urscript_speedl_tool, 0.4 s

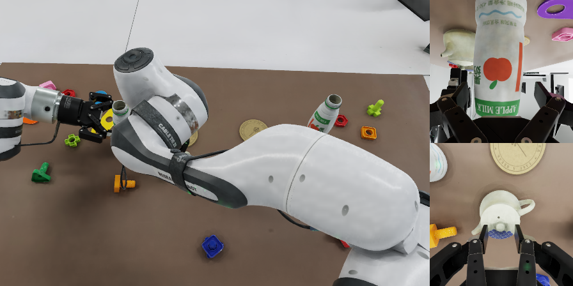R -129 668 353, 1 100 -1, 100 -1 3, 42. L -256 644 448, 91 41 2, -4 2 100, 87. Camera 762, 0 86 51, 100 0 0

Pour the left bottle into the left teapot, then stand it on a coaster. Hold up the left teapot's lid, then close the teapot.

speedl(in_tool([-0.001, 0.000, 0.001, 0.00, 0.00, 0.00]), a=5) # right
rq_move(134) # right
speedl(in_tool([0.000, 0.001, 0.002, 0.00, 0.00, 0.00]), a=5) # left
rq_move(0) # left
